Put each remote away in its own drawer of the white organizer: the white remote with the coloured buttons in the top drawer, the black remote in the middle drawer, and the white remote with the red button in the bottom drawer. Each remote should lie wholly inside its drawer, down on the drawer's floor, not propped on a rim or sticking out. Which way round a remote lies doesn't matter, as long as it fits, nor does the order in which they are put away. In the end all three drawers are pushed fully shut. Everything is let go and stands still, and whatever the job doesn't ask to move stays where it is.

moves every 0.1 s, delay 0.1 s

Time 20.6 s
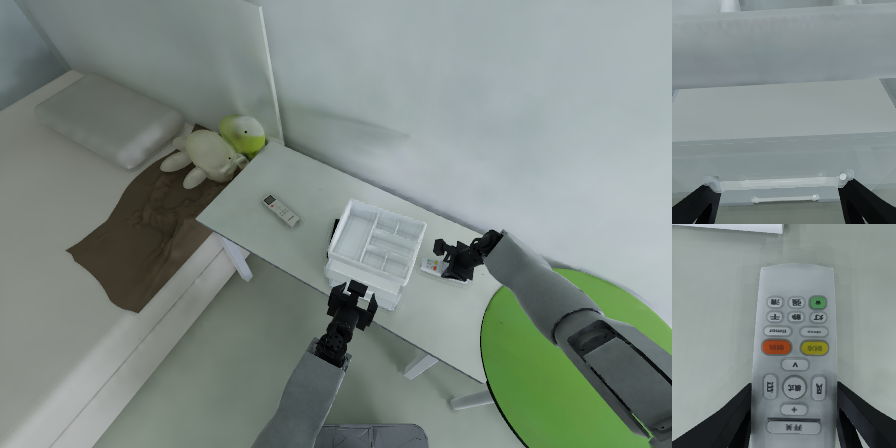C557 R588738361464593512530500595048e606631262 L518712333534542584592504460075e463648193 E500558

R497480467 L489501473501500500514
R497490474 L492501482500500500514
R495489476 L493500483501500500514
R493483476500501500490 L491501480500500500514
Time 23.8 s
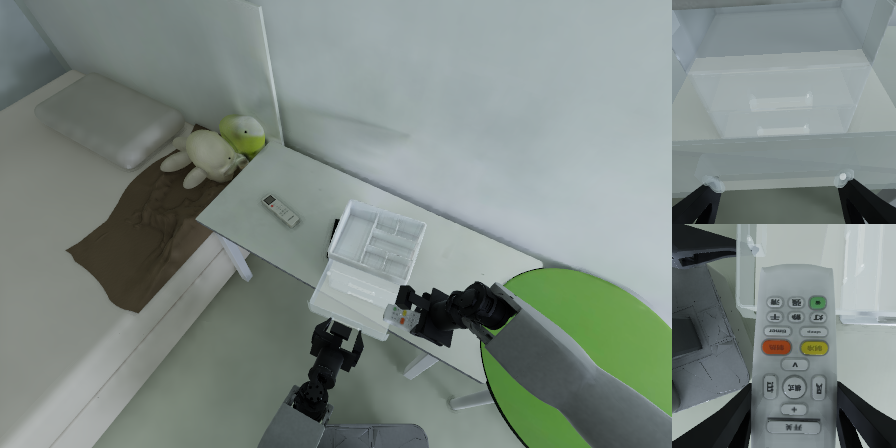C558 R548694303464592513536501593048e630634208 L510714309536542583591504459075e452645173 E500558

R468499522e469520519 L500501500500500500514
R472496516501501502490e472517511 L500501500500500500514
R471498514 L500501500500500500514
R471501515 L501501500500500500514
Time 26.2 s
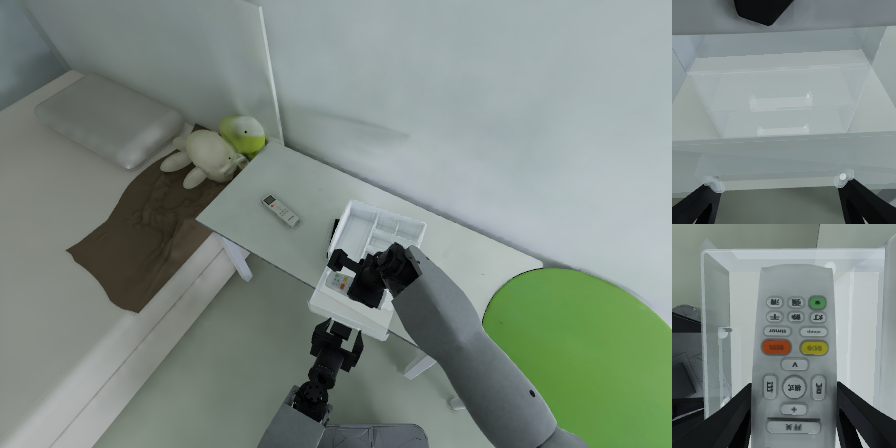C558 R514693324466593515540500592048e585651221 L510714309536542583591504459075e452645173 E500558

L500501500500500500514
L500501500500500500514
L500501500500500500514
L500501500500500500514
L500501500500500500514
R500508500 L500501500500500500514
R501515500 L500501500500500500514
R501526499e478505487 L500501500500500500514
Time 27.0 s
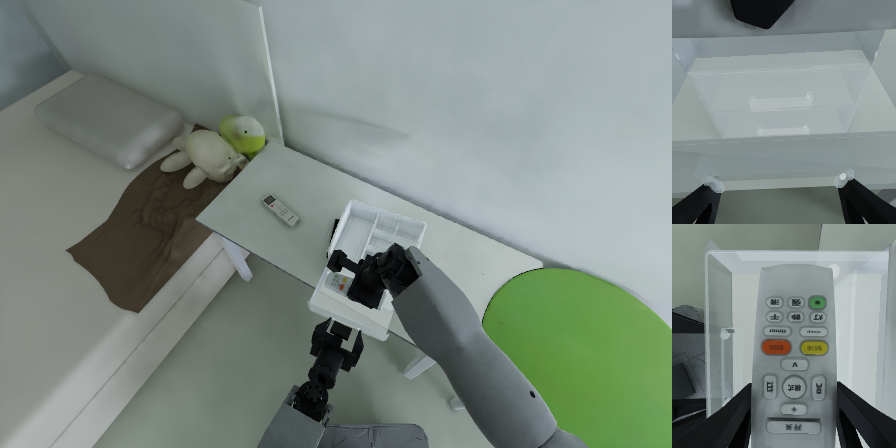C558 R514694324465592515539500592048e584651220 L510714309536542583591504459075e452645173 E500558

R501530498e473505485 L500501500500500500514
R496528496 L500501500500500500514
R493516494 L500501500500500500514
R498512500 L500501500500500500514
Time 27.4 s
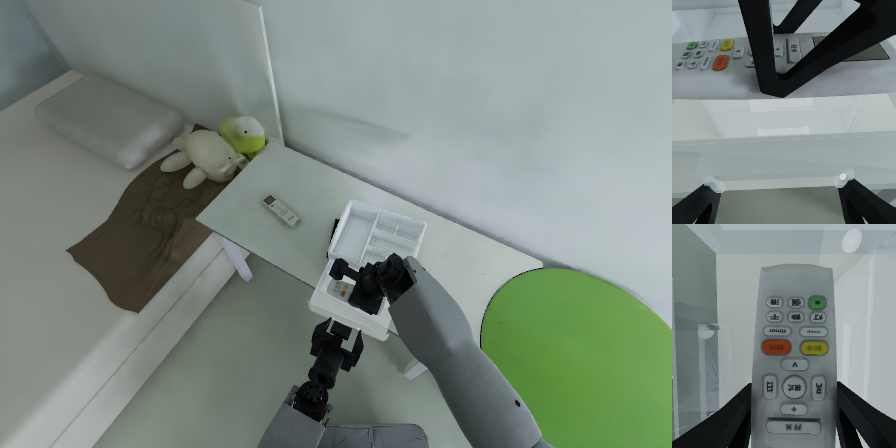C558 R515704323466593514539500592048e577652216 L510714309536542583591504459075e452645173 E500558

R500511503e480502494 L500501500500500500514
R500513502e477502492 L500501500500500500514
R497512499 L500502500500500500514
R493511494 L500501500500500500514
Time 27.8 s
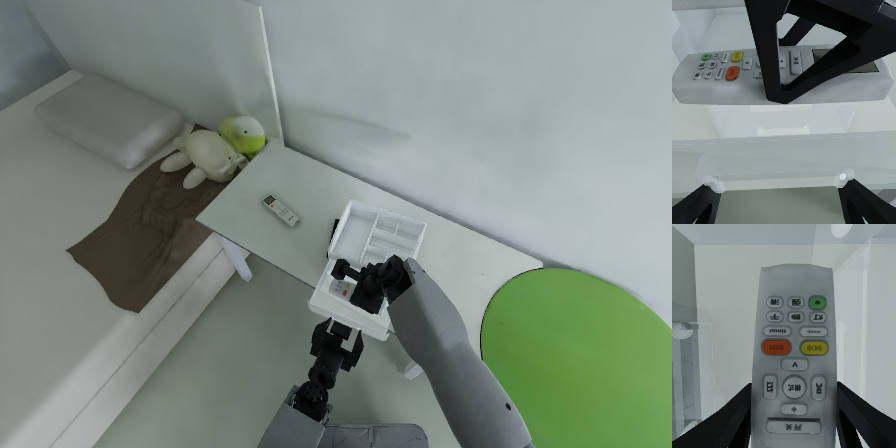C558 R516707325466593516540499592048e572652215 L510714309536542583591504459075e452645173 E500558

R499508499 L500501500500500500514
R500508500e488501496 L500502500500500500514
R499508500e486501496 L500501500500500500514
R497508500 L500502500500500500514
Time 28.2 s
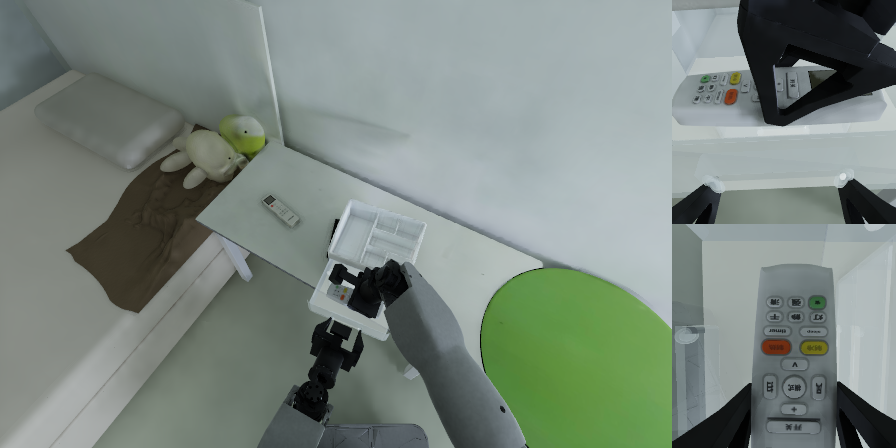C558 R515710324465593515539500592048e570652214 L510714309536542583591504459075e452645173 E500558

R497507498 L500501500500500500514
R500505499 L500501500500500500514
R500503499 L500502500500500500514
L500502500500500500514
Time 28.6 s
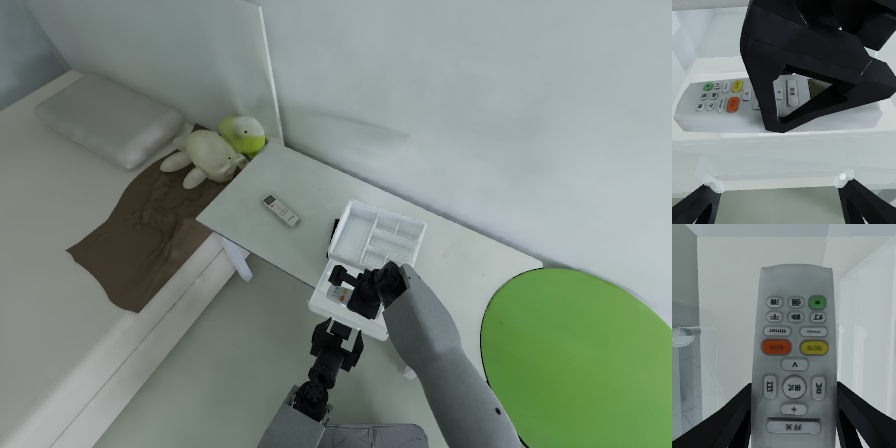C558 R515712323465593514539500592048e567652213 L510714309536542583591504459075e452645173 E500558

L500501500500500500514
L500501500500500500514
L500502499500500500514
L500501500500500500514
L500501500500500500514
L500501500500500500514
R500501500500500500514 L500501500500500500496
R500501501500500500510
R500501500500500500507
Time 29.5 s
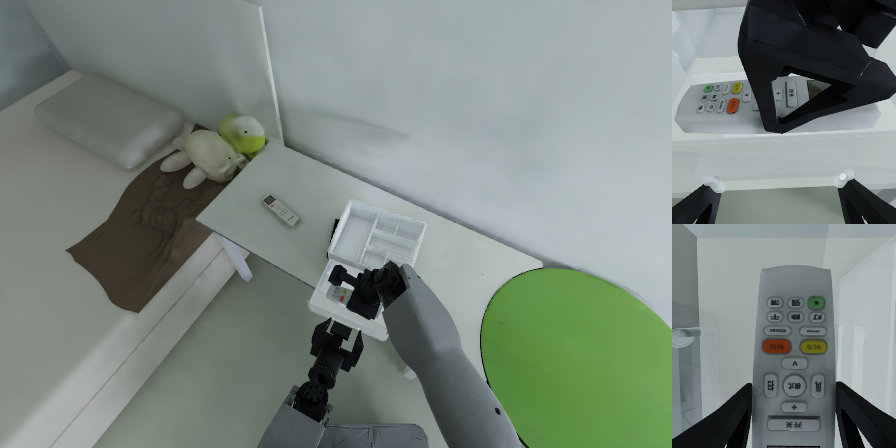C558 R515712324465593515539500592054e567652213 L510714309536542583591505459073e452645173 E500558

R500501500 L500502499
L500502499
hold
R500500500
R500499500
R501485500 L497500494
R501470500 L495498489
R503454501 L498486494
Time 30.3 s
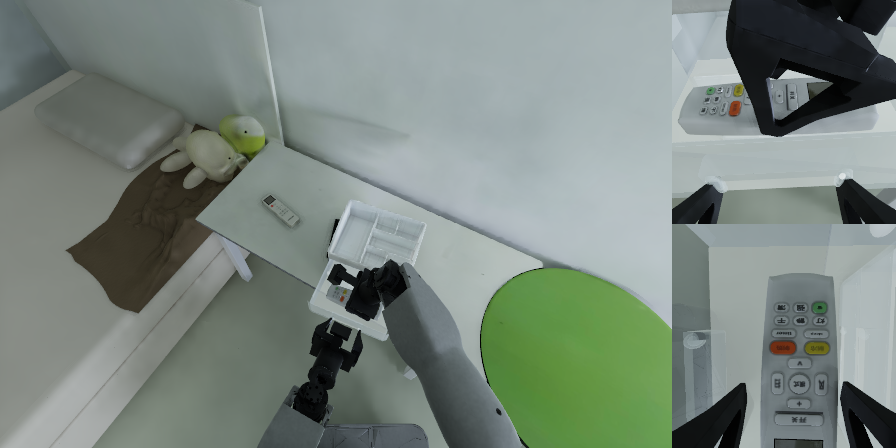C558 R514708323464592514539502592058e567652213 L510713309536541584591505459072e451645172 E500558

R506445501502501500500e502501497 L500478502
R519462497506506504500e493501475 L504485512
R527483490508510508500 L506495518
R525503476504509507500 L506502518
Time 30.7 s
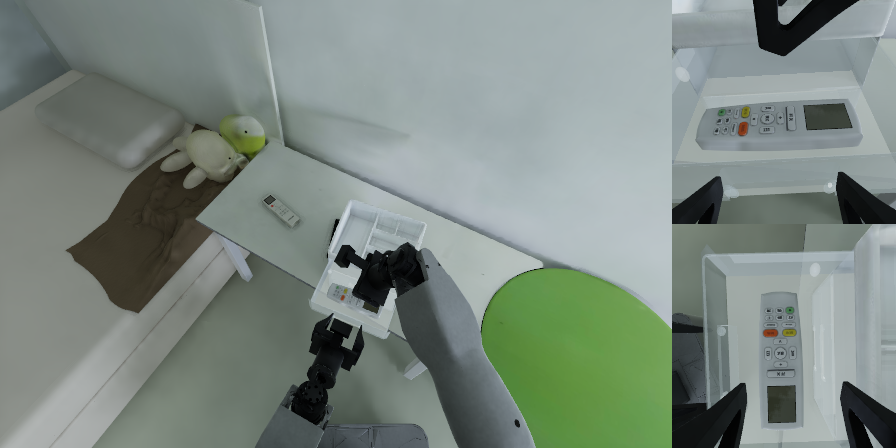C557 R518686326462590522542496590058e569650211 L509703311534541585592505460072e453641171 E500558

R527509473503509507500e491496450 L509502523
R528503479506509508500e489494453 L512503528
R524500483506509508500 L511503527
R524503480505509507500 L512501528
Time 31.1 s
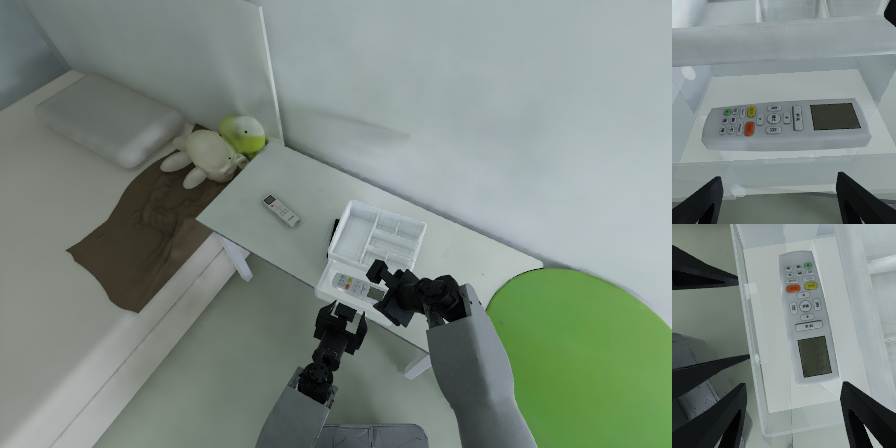C558 R531690317457583535556494582058e565650191 L513706319535541584591505459072e454647178 E500558

R527503480505510508500 L513502529
R525502482505509507500e506492467 L512503526
R525505482506509508500e508491466 L512501526
R530508480507510509500 L512502525
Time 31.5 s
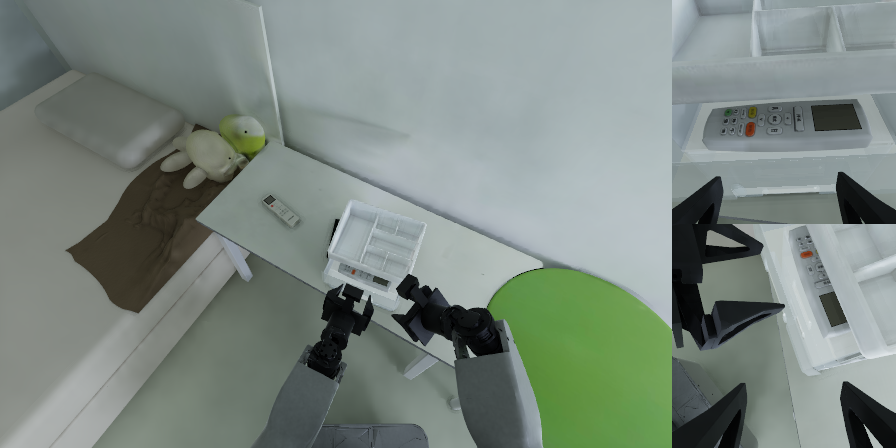C558 R541690312454575548568495573058e563647177 L517706329535541584591505459072e458650188 E500558

R525507486504509506500 L509503518
R510515485504509507500e498491477 L507502515
R504517491508511511500e498491478 L506503513
R500530493507510509500 L506504509
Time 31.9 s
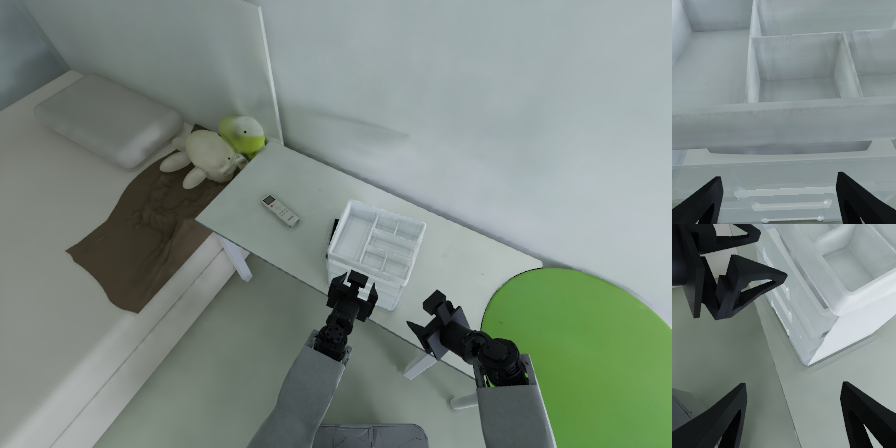C558 R550692308454563563578495562058e562643168 L520705337535540584591505459072e461651194 E500558

R492541494503509506500 L505503506
R480536501503507507500e496501501 L503503503
R474528507504505507500e507504506 L502504500
R480529508503503503500 L501504498
